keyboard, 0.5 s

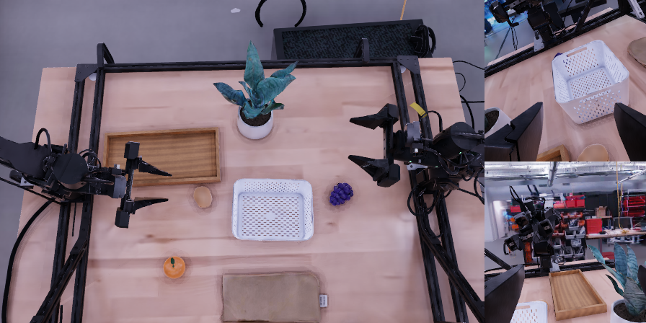R 227 766 318, -98 -16 14, 13 7 99, 80. L -175 809 224, 95 30 -4, -15 35 -92, 45. Camera 1003, -1 94 33, 100 1 0

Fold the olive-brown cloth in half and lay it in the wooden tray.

L> d15 f2 s44 i10 e6 j5 x1
